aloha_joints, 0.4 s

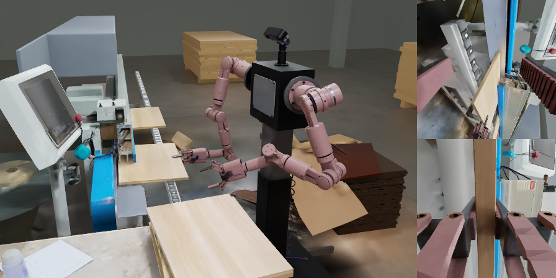R joints -73 99 92 29 -166 106 93, 398 -377 30, 100 1 3, -3 0 100, 15. L joints -72 -86 142 -123 -126 -46 40, 397 140 132, 82 -44 -37, 33 -17 93, 80. Camera 935 1679 923, -32 -88 -34, -94 34 0
[-1.259, -1.499, 2.486, -2.149, -2.199, -0.811, 0.699, 0.98, -1.268, 1.734, 1.600, 0.511, -2.890, 1.842, 1.619, 0.19]

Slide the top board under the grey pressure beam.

[-1.259, -1.499, 2.486, -2.149, -2.199, -0.811, 0.699, 1.00, -1.276, 1.689, 1.587, 0.536, -2.890, 1.859, 1.674, 0.00]
